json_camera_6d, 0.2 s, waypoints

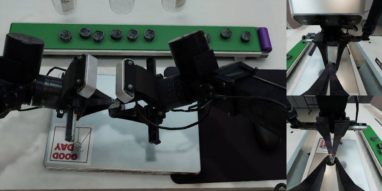R -48 25 680, -87 25 42, -2 -88 48, 27. L -58 15 669, 92 17 34, 2 87 -48, 1. Camera 724, 5 -48 -87
{"right": {"position": [-0.048, 0.025, 0.680], "rotation": [-0.494, -0.411, -0.766, -0.020, -0.876, 0.482], "gripper": 0.027}, "left": {"position": [-0.058, 0.015, 0.669], "rotation": [0.380, -0.455, -0.805, 0.019, 0.874, -0.485], "gripper": 0.001}}

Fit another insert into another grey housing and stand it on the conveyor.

{"right": {"position": [-0.048, 0.025, 0.680], "rotation": [-0.494, -0.410, -0.767, -0.019, -0.876, 0.481], "gripper": 0.000}, "left": {"position": [-0.058, 0.015, 0.671], "rotation": [0.378, -0.447, -0.811, 0.020, 0.880, -0.475], "gripper": 0.000}}
